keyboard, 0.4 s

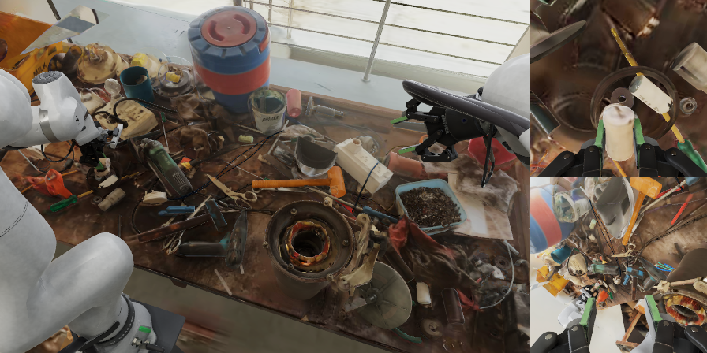R 283 543 491, -54 75 37, 29 58 -76, 58. L -539 905 702, 1 100 -1, -1 -1 -100, 32. Camera 975, 0 81 58, 100 0 0

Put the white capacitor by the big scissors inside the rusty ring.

L> a1 f13 s1 q1 z13
